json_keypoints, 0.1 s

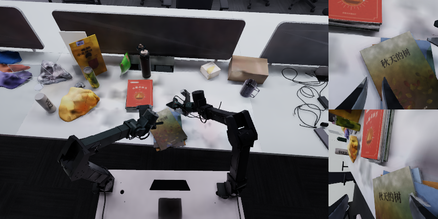R 414 -7 94, 28 83 -49, 17 -54 -82, 88. L 306 116 115, 65 -7 -75, 7 -99 15, 22. Camera -166 26 978, 54 1 -84, 3 -100 1
{"right": {"points": [381.3, -106.2, 152.4, 405.1, 22.3, 138.0, 423.6, -36.1, 49.5]}, "left": {"points": [227.7, 124.8, 205.3, 307.6, 95.6, 118.0, 304.7, 137.3, 111.6]}}

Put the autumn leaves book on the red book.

{"right": {"points": [363.8, -133.9, 143.4, 373.9, -3.4, 129.2, 398.5, -59.9, 40.2]}, "left": {"points": [209.4, 106.4, 179.2, 291.6, 88.8, 91.1, 283.4, 129.2, 85.2]}}
